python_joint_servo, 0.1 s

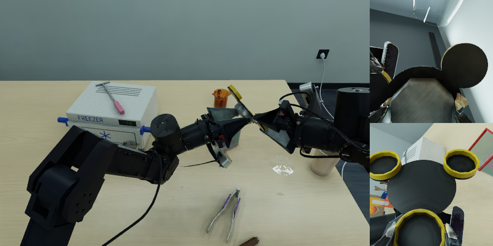R joints 9 77 56 -1 -32 50, 395 -144 236, 67 65 -35, 8 -54 -84, 42. L joints -33 133 84 72 42 149, 444 -106 217, 24 -93 28, 94 15 -30, 54. Camera -34 30 605, 76 0 -65, -1 -100 0
right.servo_j([0.158, 1.338, 0.973, -0.026, -0.559, 0.867])
right.gripper.move(0.042)
left.servo_j([-0.574, 2.323, 1.457, 1.256, 0.736, 2.599])
left.gripper.move(0.054)

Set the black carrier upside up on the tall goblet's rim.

right.servo_j([0.156, 1.342, 0.976, -0.038, -0.558, 0.859])
right.gripper.move(0.000)
left.servo_j([-0.574, 2.322, 1.457, 1.257, 0.733, 2.599])
left.gripper.move(0.013)
